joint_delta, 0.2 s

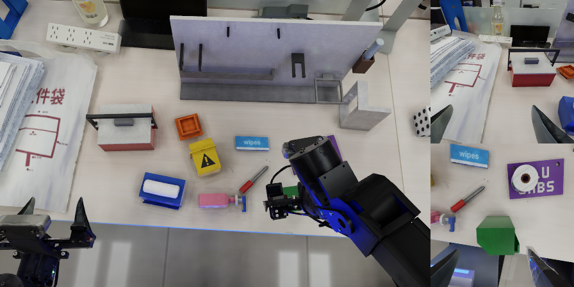R joints 34 86 69 -57 7 20, 280 -149 126, 25 5 -97, 20 -98 0, 79. L joints 0 3 1 -11 -3 -1, 238 311 117, 96 5 -26, 6 -100 1, 88. Camera 162 13 759, 31 1 -95, 5 -100 1

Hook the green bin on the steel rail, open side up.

R495522466557499497501
